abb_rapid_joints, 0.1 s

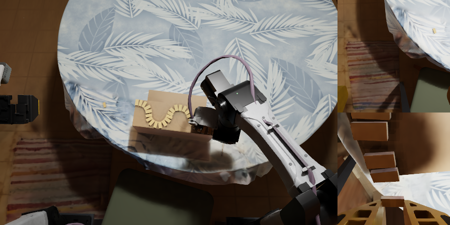R joints 28 96 84 -79 7 -45, 268 -191 155, 3 -12 -99, 96 -28 6, 18. L joints 13 78 97 -84 5 12, 276 358 308, 45 1 -90, 0 -100 -2, 94. Camera 30 -31 910, 37 1 -93, 2 -100 0
T_ROB_R: MoveAbsJ [27.8,96.4,83.5,-79.4,7.1,-45.5], vmax, fine, tool0;
T_ROB_R: g_MoveTo 17.7;
T_ROB_L: MoveAbsJ [13.0,77.8,97.2,-83.7,5.4,12.2], vmax, fine, tool0;
T_ROB_L: g_MoveTo 94.0;

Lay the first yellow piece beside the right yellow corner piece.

T_ROB_R: MoveAbsJ [29.8,94.0,82.5,-77.3,9.1,-43.9], vmax, fine, tool0;
T_ROB_R: g_MoveTo 15.4;
